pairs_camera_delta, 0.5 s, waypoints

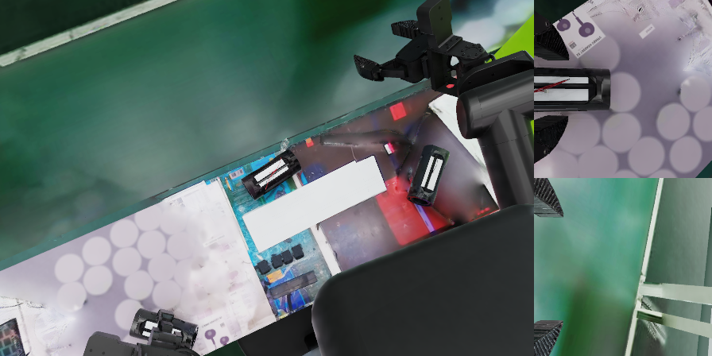R 225 -293 850, -53 -46 71, 75 -65 14, 105. L -237 338 841, -32 12 94, 26 -94 20, 63. Camera 978, 0 -21 -98

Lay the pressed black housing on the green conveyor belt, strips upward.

L: position x=+5 y=+0 z=+0 rotation rx=+0.8 ry=-2.6 rz=+0.9 grip=+18
